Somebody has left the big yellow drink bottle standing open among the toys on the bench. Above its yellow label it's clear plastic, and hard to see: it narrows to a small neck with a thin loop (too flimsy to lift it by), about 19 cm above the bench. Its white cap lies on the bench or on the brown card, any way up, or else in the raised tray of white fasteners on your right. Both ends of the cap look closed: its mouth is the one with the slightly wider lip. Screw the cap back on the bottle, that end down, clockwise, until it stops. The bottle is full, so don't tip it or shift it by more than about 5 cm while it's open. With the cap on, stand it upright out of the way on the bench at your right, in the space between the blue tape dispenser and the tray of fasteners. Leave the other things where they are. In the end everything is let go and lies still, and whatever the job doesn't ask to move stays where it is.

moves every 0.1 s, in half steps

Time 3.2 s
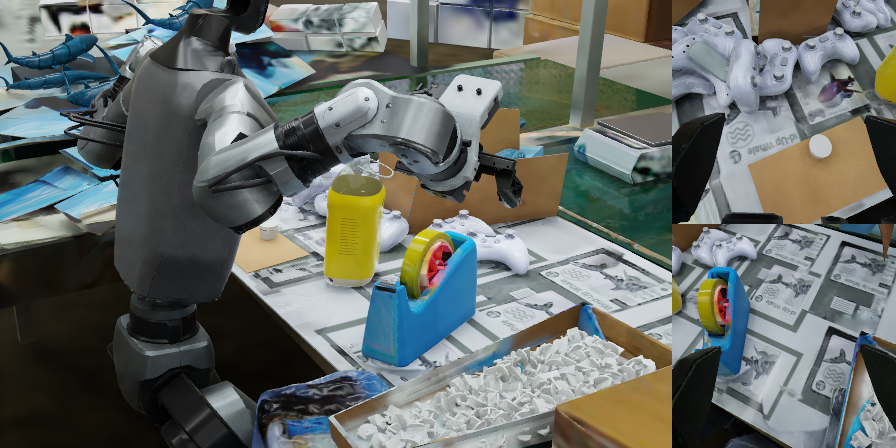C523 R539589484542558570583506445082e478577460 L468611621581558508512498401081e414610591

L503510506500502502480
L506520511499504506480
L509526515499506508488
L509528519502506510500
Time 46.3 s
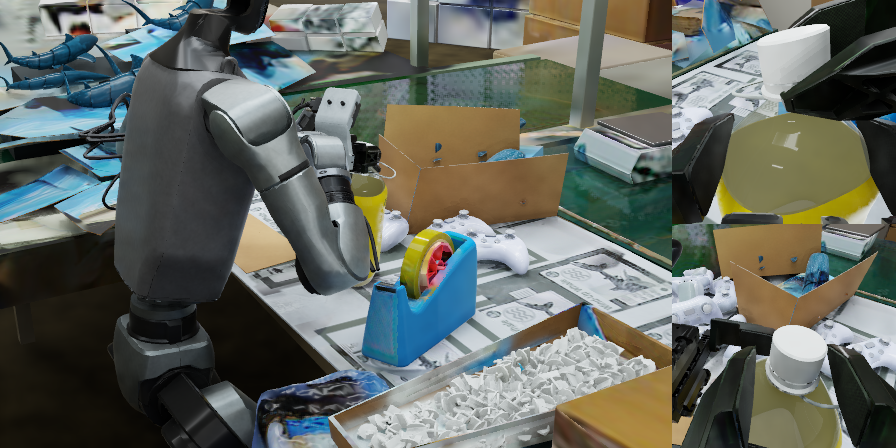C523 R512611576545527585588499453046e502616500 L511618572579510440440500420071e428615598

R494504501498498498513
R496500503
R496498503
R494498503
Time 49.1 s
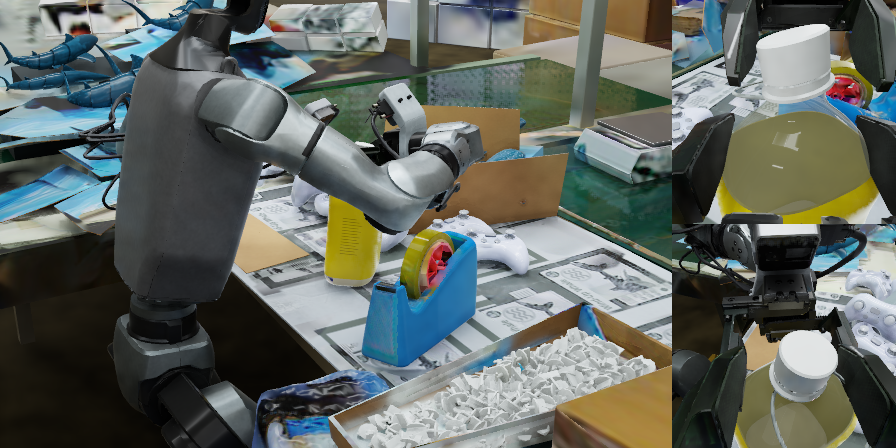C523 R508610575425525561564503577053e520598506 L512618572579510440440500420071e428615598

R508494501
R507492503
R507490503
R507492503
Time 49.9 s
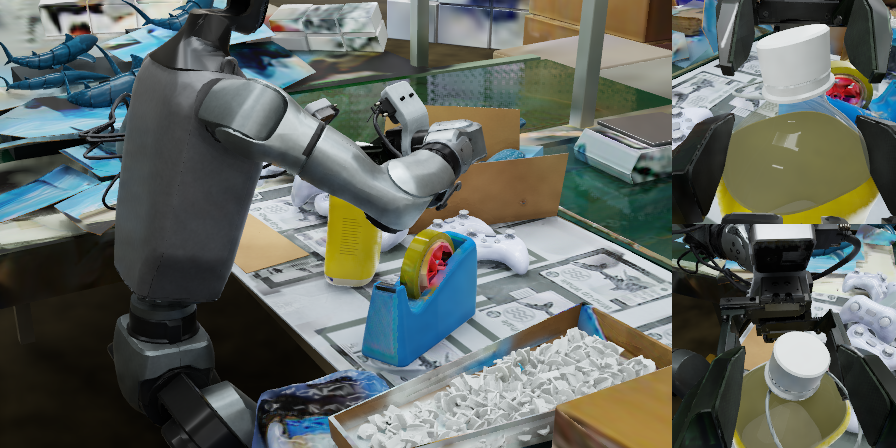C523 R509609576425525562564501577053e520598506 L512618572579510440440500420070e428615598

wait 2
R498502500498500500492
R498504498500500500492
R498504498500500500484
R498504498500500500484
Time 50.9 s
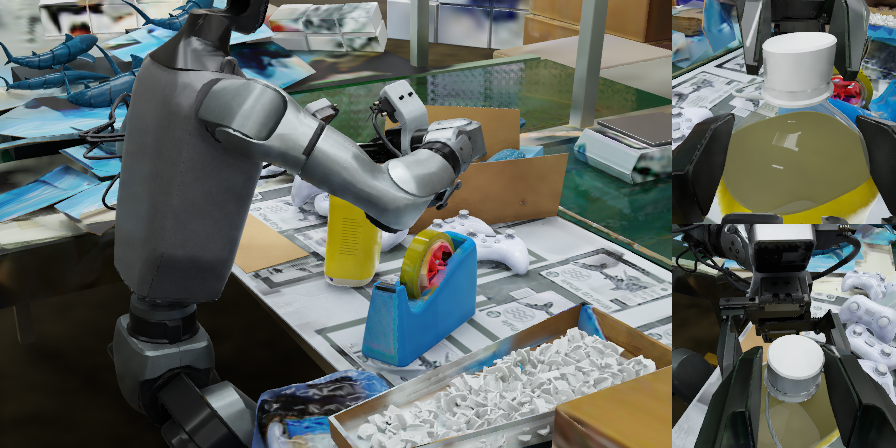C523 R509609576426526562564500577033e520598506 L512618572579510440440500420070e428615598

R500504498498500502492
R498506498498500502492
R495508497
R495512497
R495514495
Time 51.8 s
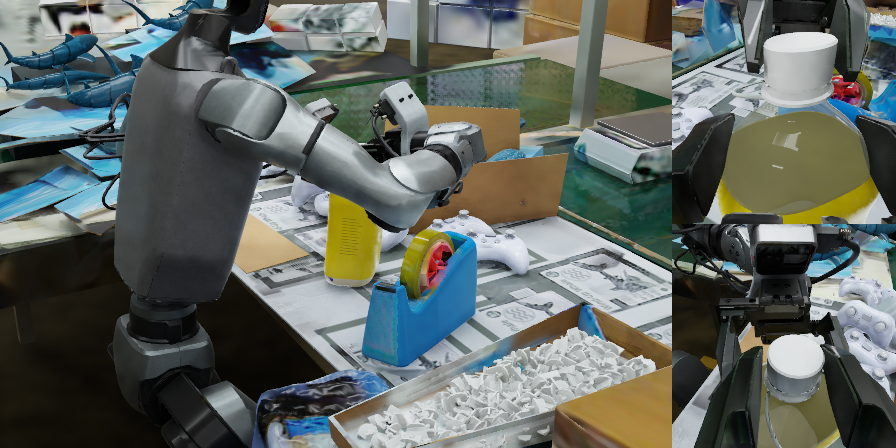C523 R508609576426524563564498576033e521597505 L511618572579510440440500420070e428615598

R497518496492500501490
R497518496492500501490
R497518496492500501490
R497518496492500501490
R497518496492500501490
R497518496492500501490
R497518494492500501490
R497518494492500501490
R497518496492500501490
R497518496492500501490
R497518496492500501490
R501520496490516502504
R504522497488532502500
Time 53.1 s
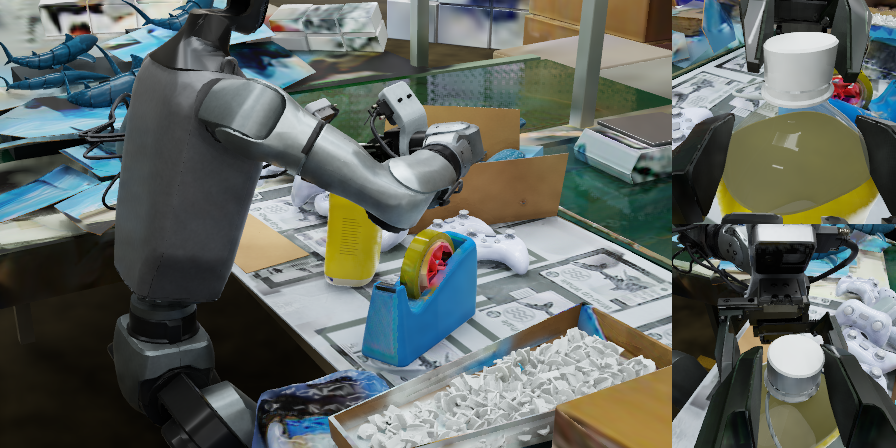C523 R508609576429524566568497574032e520597503 L511618572579510440440500420070e428615598

R502524498489542504500
R504524497489544504500
R503524495489546504500
R503524495489546504500
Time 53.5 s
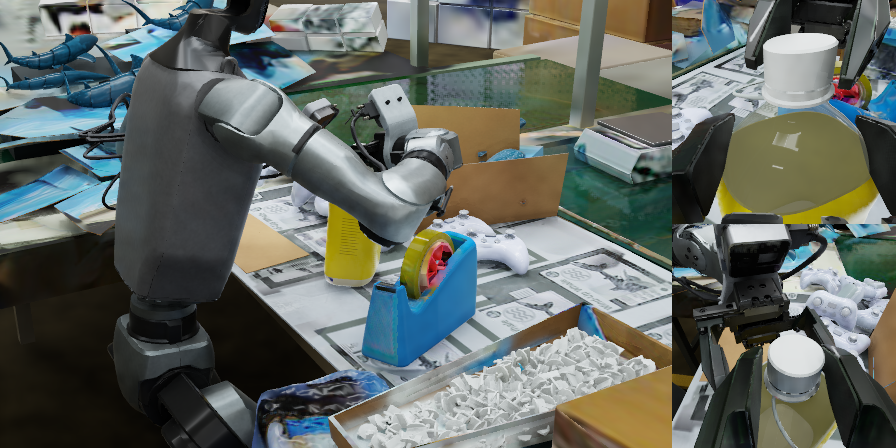C523 R509609576445524580582497557033e518597495 L511617572579510440439500420070e428615598

R503524495489546506500
R505526495489546506500
R505526493489546504500
R505526493489548504500
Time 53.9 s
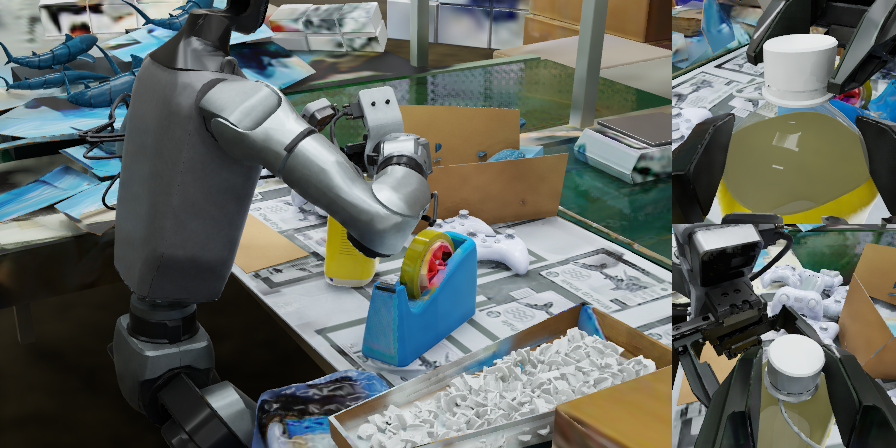C523 R510609576471524593595498530033e515598488 L511617572579510440439500420070e428615598

R505526493489548504500e472524480
R505528491490546504500e473528486
R505528491488546502500
R505528491488546502500
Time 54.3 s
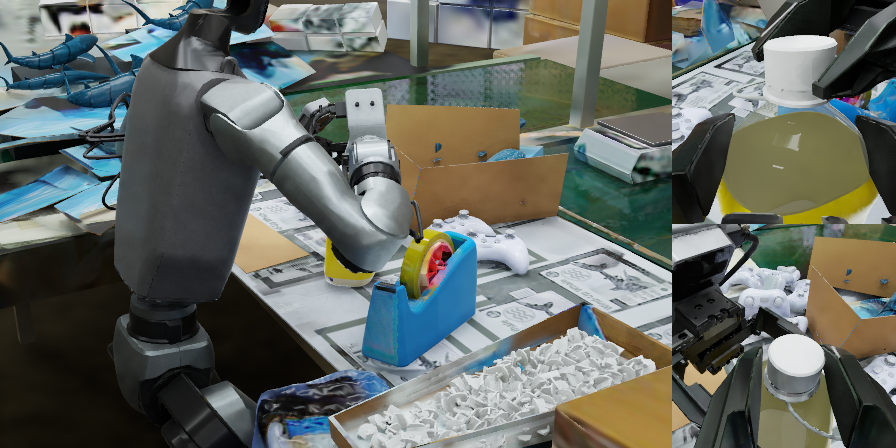C523 R510609577497524597600499503033e511602487 L511617572579510440439500421070e428615598

R502530489489546504500
R502530489489546504500
R502530489488546502500
R500530488488546502500
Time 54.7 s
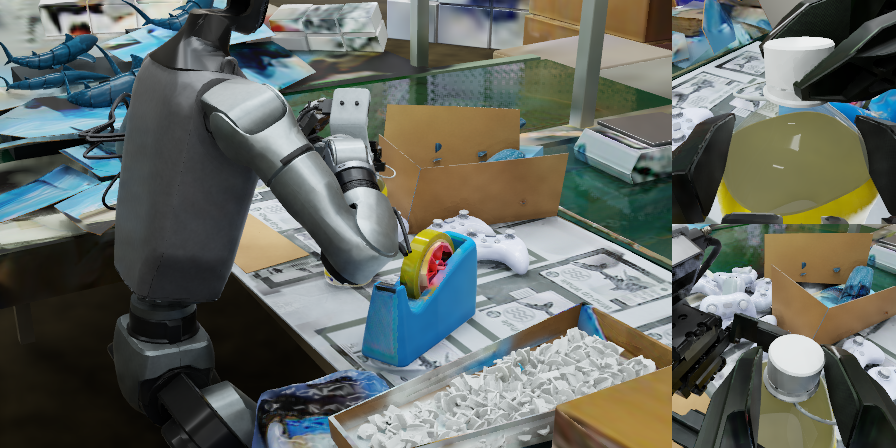C523 R511609577524524594597500475033e509608491 L511617572579510440440500420070e428615598

R498532488488544502500
R498532486488544502500
R498524490489528504500
R497514492488512502500
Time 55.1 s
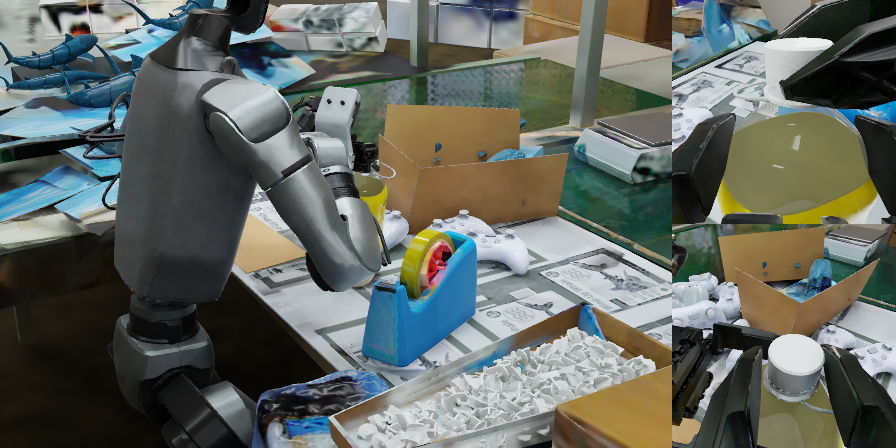C523 R512609577544524586589500454033e505614498 L511617572579510440439500420069e428615598

R495514493488502502521
R495516495490500502521
R493516497492498503513
R496506499
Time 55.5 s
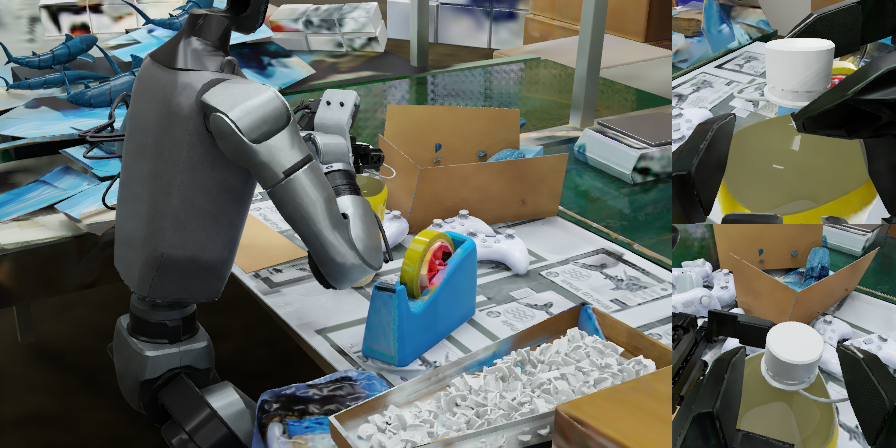C523 R512611576544529585589498454053e506614499 L511617572579510440439500420069e428615598

R496504499
hold
hold
R496500501500484500500
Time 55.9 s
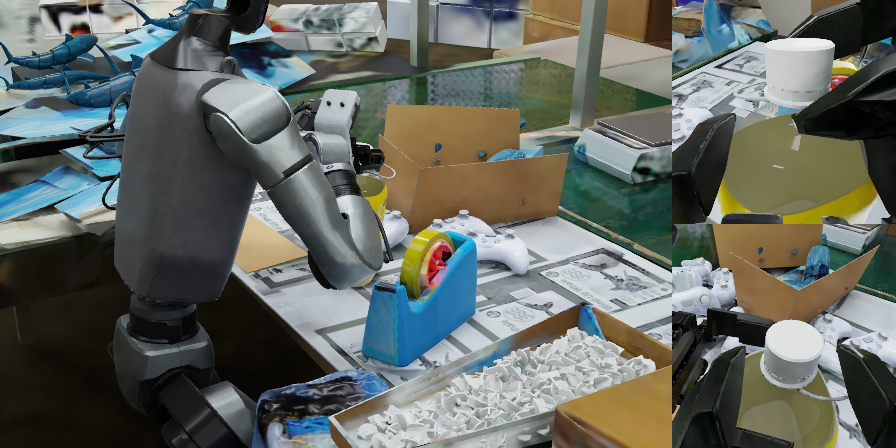C523 R511612576543530585589498455053e506613498 L511617572579510440439500420069e428615598

R494498503500468500500
R498492502502460502500
R497488505504458501500
R499488504504458501500
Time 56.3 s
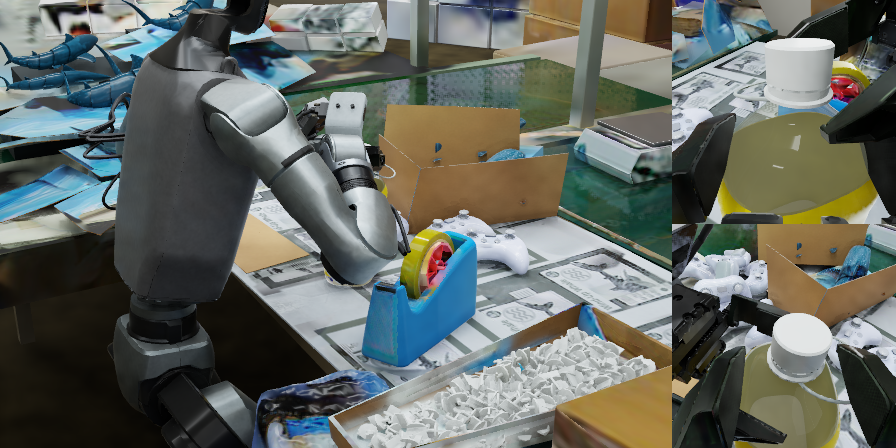C523 R510612575524531592597500474053e509608491 L511617572579510440439500420069e428615598

R501488504504458499500
R505488503506458499500
R507488503506458497500
R507486503505458495500
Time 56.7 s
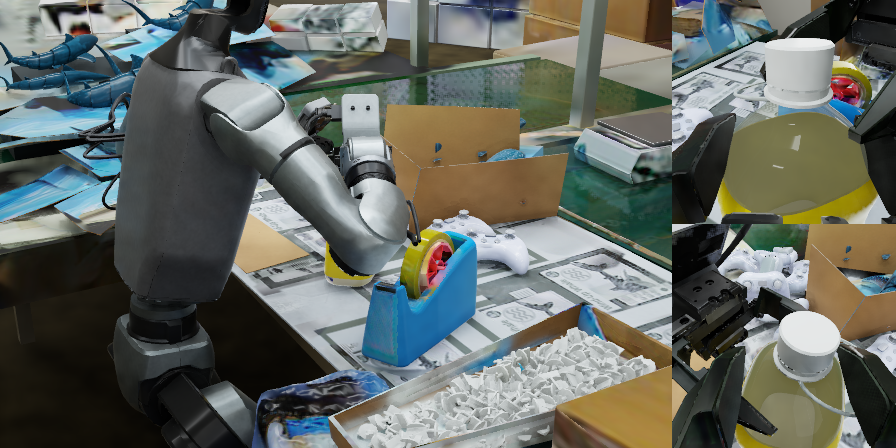C523 R509612576494531595600503505053e511602487 L511617572579510440439500420069e428615598

R507486503505458495500
R507488503506458497500
R506492501506460497500
R508496501503460495500
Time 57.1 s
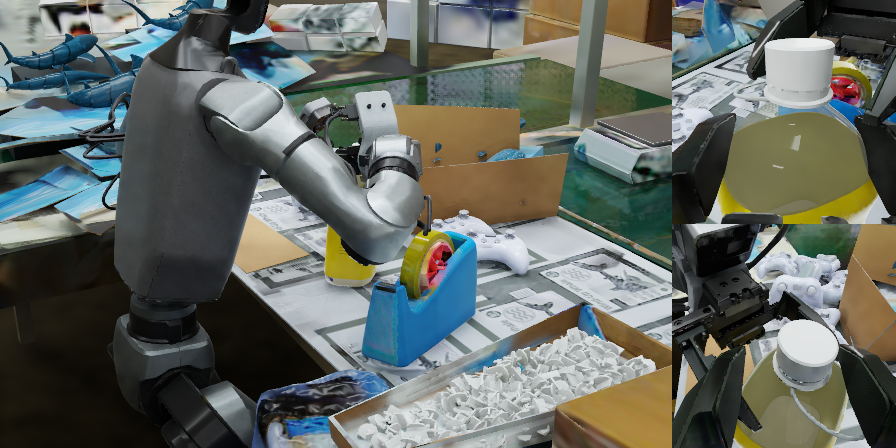C523 R509611576470528591595503531053e514600489 L511617572579510440439500420069e428615598

R506494501503458495500
R506494501504458497500
R506496499504458497500
R506496499504458497500
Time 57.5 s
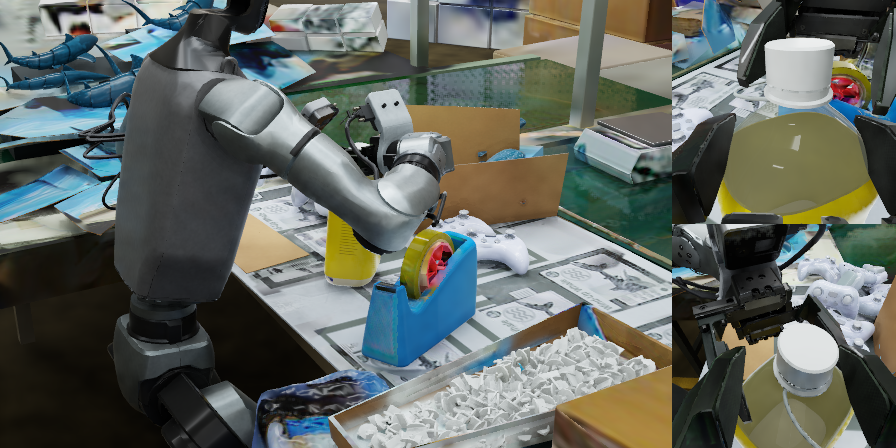C523 R508611576446527580583504555053e517599495 L511617572579510440439500420069e428615598

R508494499503458495500
R508494497503458495500
R510496496504458497500
R510496498502474498500
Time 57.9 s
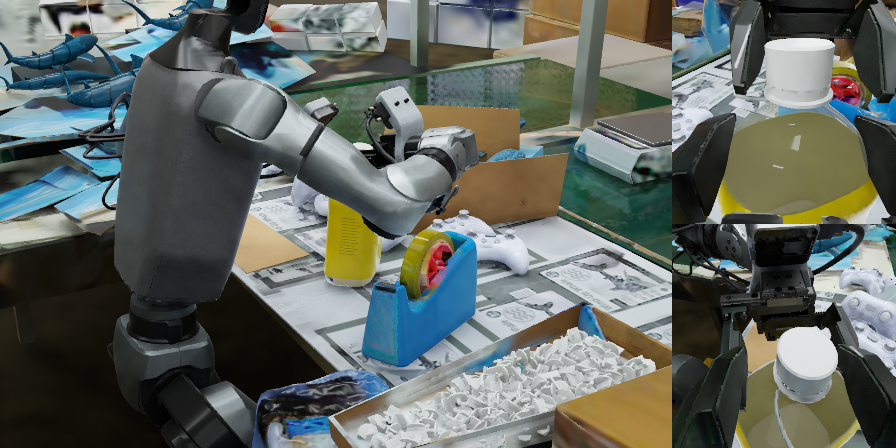C523 R507611575427525563566503575053e520598503 L511617572579510440439500420069e428615598

R510496500501490496500
R508494499
R507490503503500495500
R507488503
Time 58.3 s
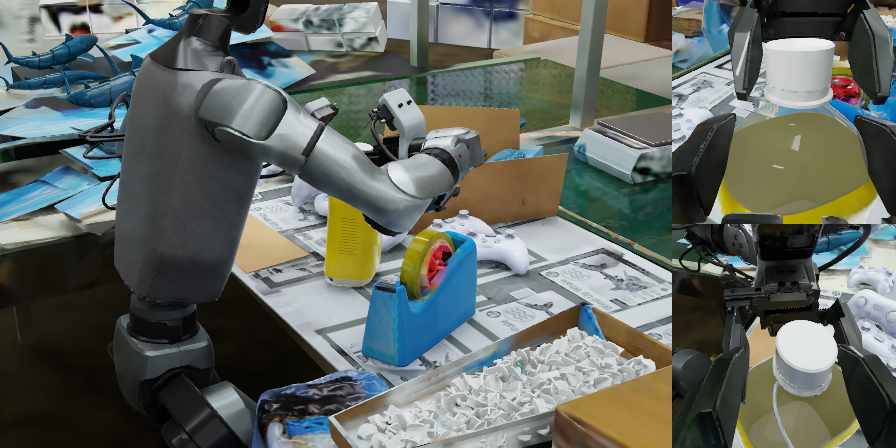C523 R508612575425525561564504577053e520598505 L511617572579510440439500420069e428615598

R509488503
R507490503
R504494501
R504496501
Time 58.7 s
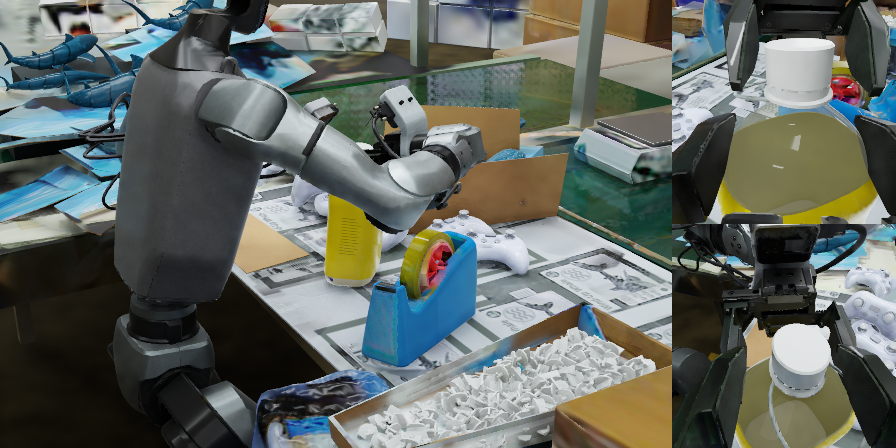C523 R508611575425526561564502577053e520598505 L511617572579510440439500420069e428615598

R502496500
hold
hold
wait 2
R498500502500500500494
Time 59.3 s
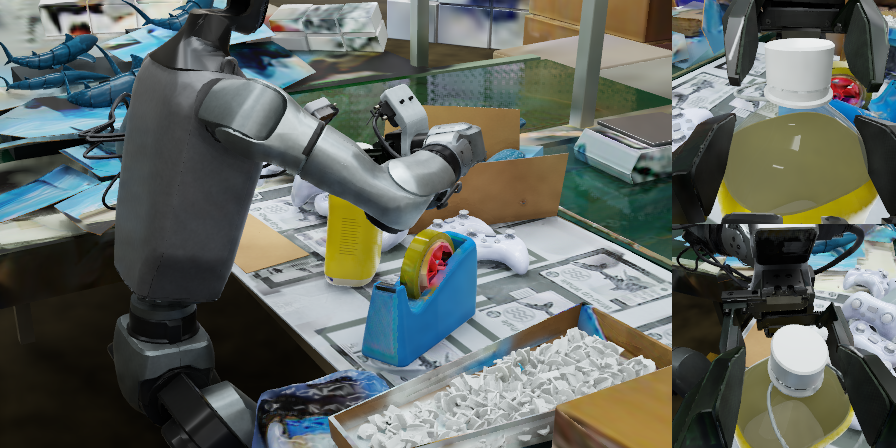C523 R508611575426526562564502577052e520598505 L511617572579510440439500420069e428615598

R498500502500500500494
R500500502500500500488
R498500500500500500488
R498500500500500500488
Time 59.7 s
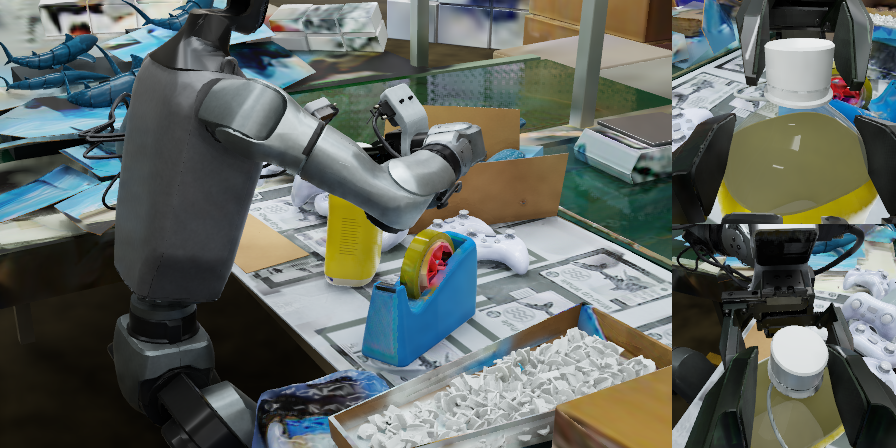C523 R508610575426526562564501577036e520598505 L511617572579510440439500420069e428615598

R498500500500500500488
R500502500500500500488
R500502498500498500488
R500502500500498500494
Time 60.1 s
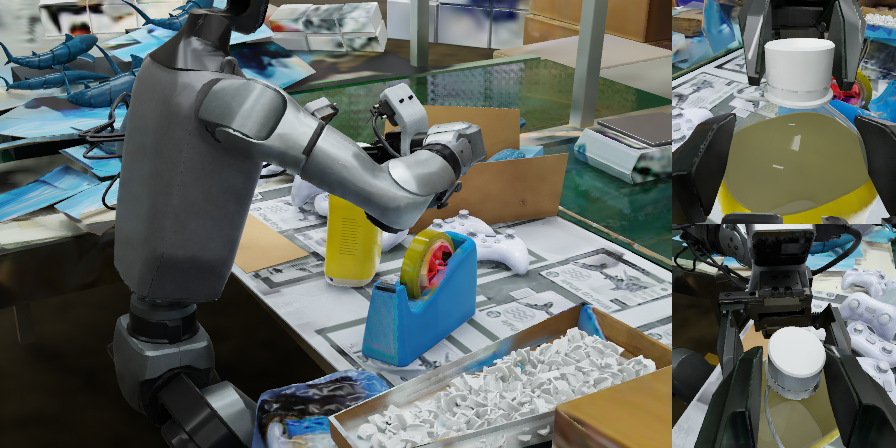C523 R509610576426526562565501576033e520598505 L511617572579510440439500420069e428615598

R500500500500500500494
R500506500498516500494
R502512500498528500504
R500512500498526502500
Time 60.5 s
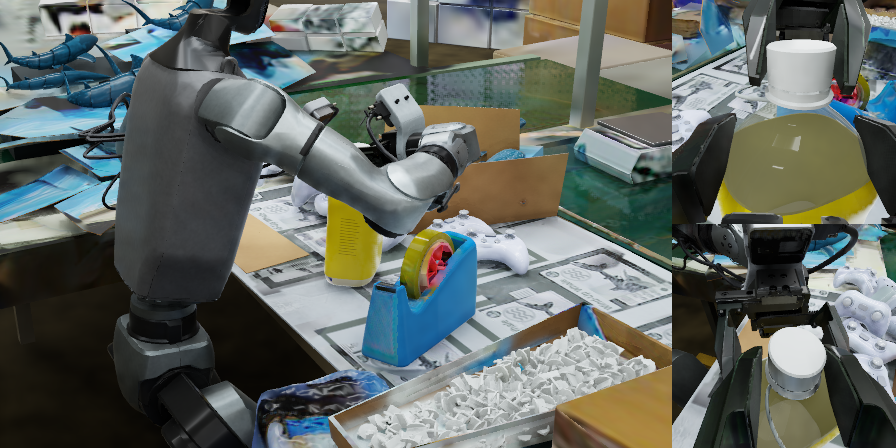C523 R508610575431527567569499572033e520598502 L511617571579509439439501421068e428615598

R504516499495528505500 L503502504
R504520499493532507500 L503502504
R504522497493532507500 L502502502
R506522497493538507500 L502504502
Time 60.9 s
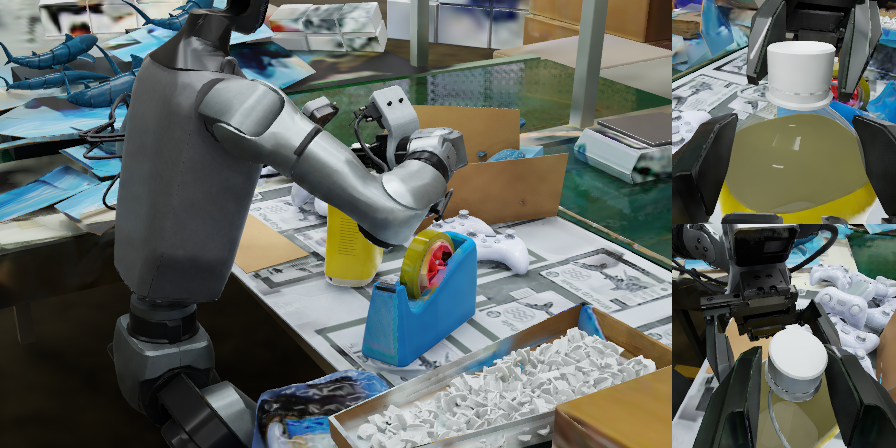C523 R509610576442526578580498560033e518599496 L511617572579509439439501421066e428615599

R506524497493544505500 L502504502
R506524497491548506500 L503504504
R507524495491548506500 L501504504
R507524493491548508500 L501504504
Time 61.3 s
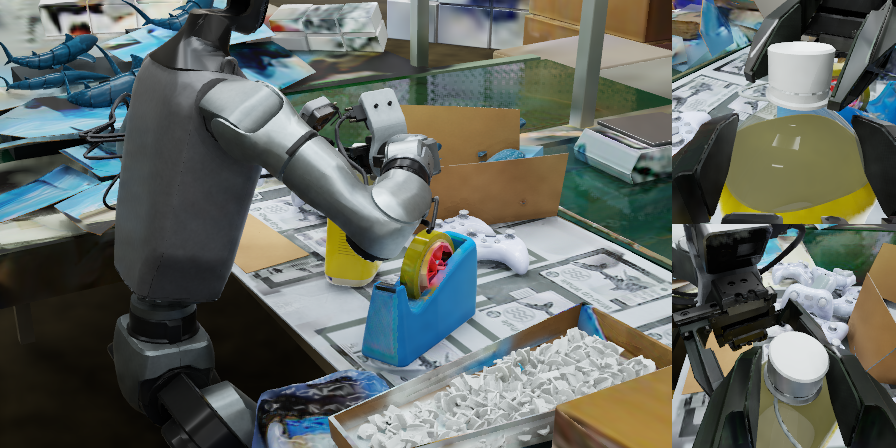C523 R509610576464525590593497538033e515600490 L511617571579509439439501421065e428615599

R507524493491548508500 L503504504
R507526493489548506500 L503504504
R507526491489546506500 L501504504
R504528489489532506500 L501504504
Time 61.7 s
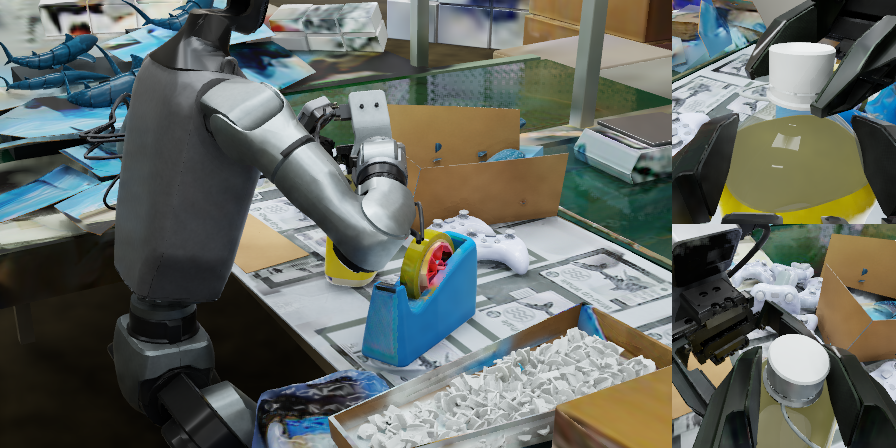C523 R510610577488525596599498513033e512602487 L511617571578509438438501421065e429615599

R502528489491518506500 L503504504
R502528489491508506500 L501504504
R500528490491504506500 L501504504
R500528490491504506500 L501504504
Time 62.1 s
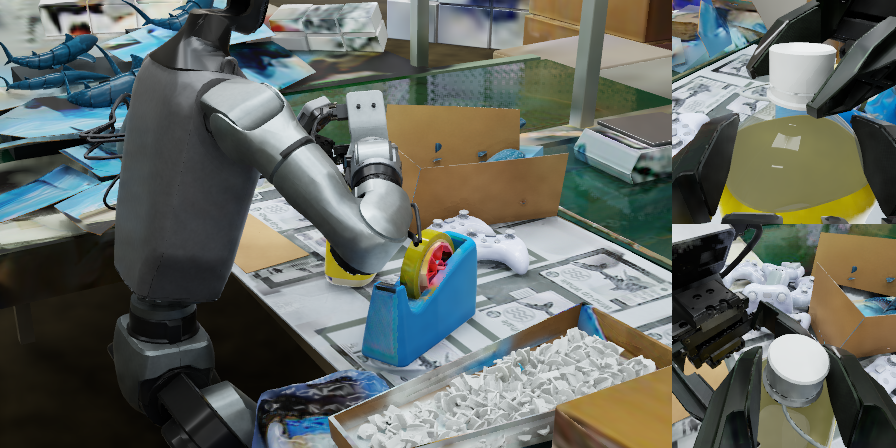C523 R510610577492525596600498509033e511602487 L511617571578509438438501421065e429615599

R500530490491504506500 L501504504
R501526492491502506500 L501504504
R501522494490502504500 L501504504
R501524492490502504500 L501504504
R501524492490502504500 L501504504
R501524492490502504500 L500504502
R501524492490502504500 L500504502
R501524492490502504500 L500504502
R501524492490502504500 L501504504
R501524492490502504500 L501504504
R501524492490502504500 L500504502
R499524492490502504500 L500504502
R500512498494502503490 L500504502
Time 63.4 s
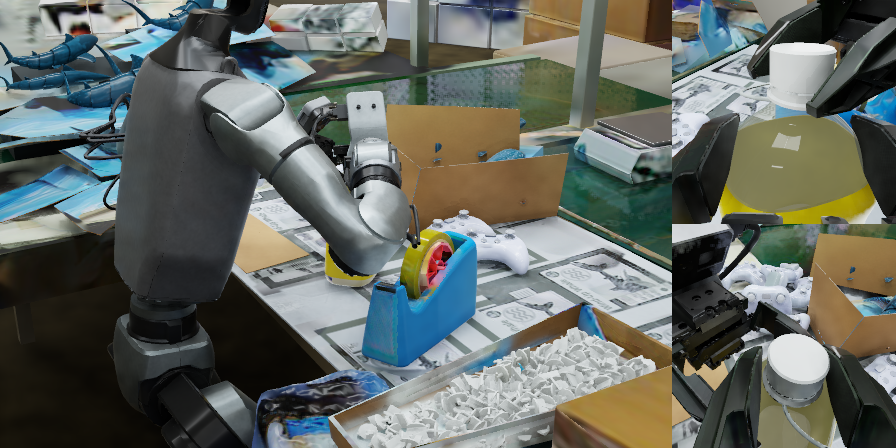C523 R510610577492524597600499508033e511602486 L511617571578509439438501421065e429615599

R499498504496502503490 L500504502
R497492505 L501504504
R497484505
R495486505
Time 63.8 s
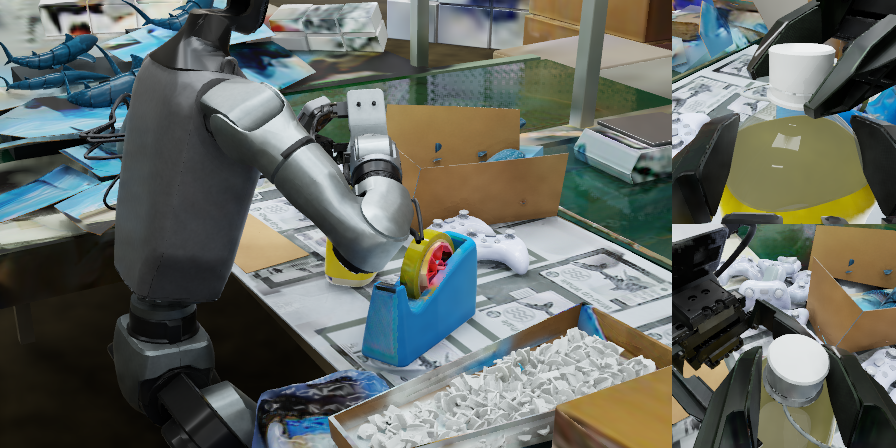C523 R511611577494528596600500507033e512602487 L511617571579509439438501421064e429615599

R495488505
R497488505
R497488505
R497486505
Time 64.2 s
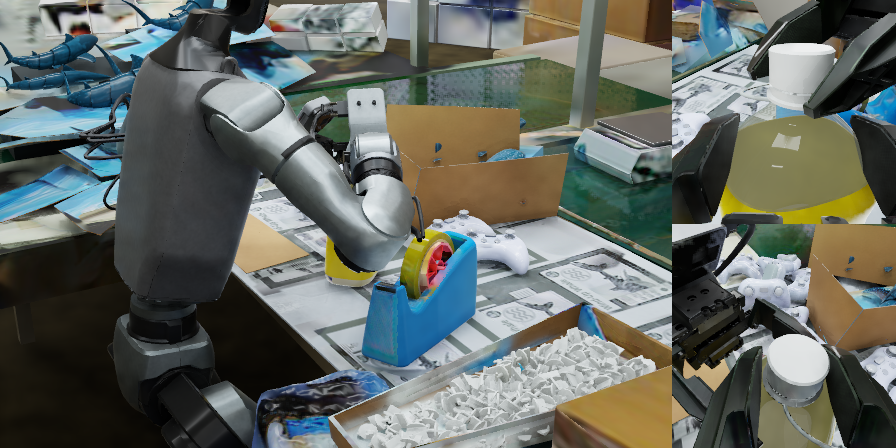C523 R511611577494529595600500506033e512602488 L511617571579509439438501421064e429615599

R497488505
R497488505
R496488503
R498488502
R496490503
R498490502
R498490502
R498492502
R498492502
R498492502
R498492502
R498492502
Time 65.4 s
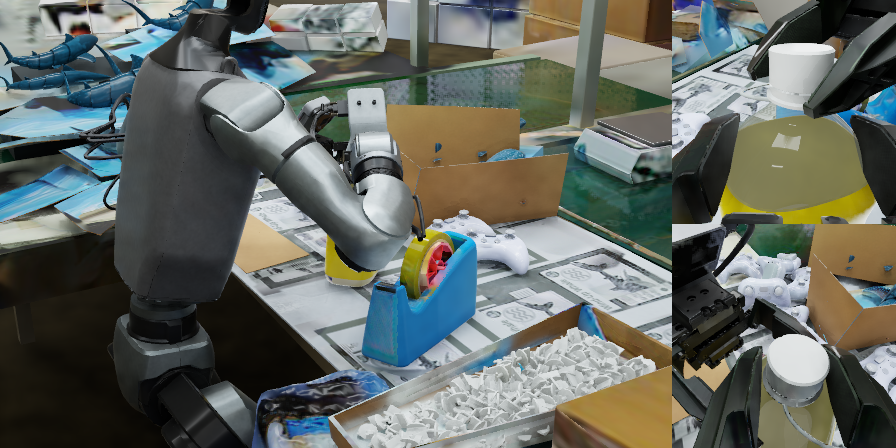C523 R511611577494530595600501506033e512602488 L511617571579509439438501421064e429615599

R498494502
R498494502
R498494502
R498494502
R498494502
R498496500
R500496500
R498496500
R498496500
R500496500
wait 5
L500504502500498502519
L500504502500498502518
L500504502500498502514
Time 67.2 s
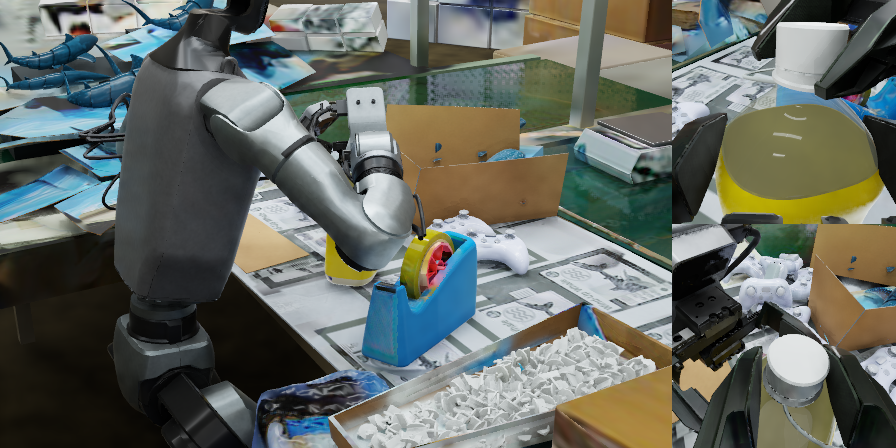C523 R510610577493529595600500507033e512601488 L511619571579512440439498420080e428615598

L500492500
R504502501 L502490500
L500492500
R502502502 L500492500
L491490506
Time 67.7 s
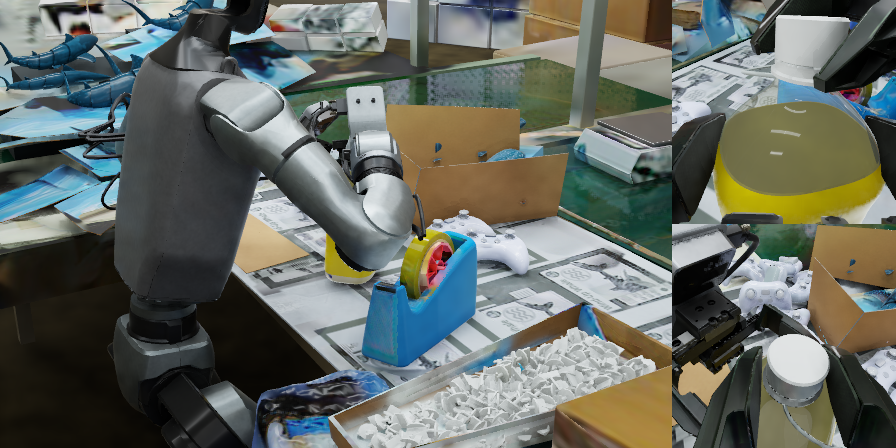C523 R510610577493528596600500507033e512602488 L511619572579512440440498420081e428615598

R502502500 L482488513
R502500500 L474486517
L475486521
R504500499 L475482519
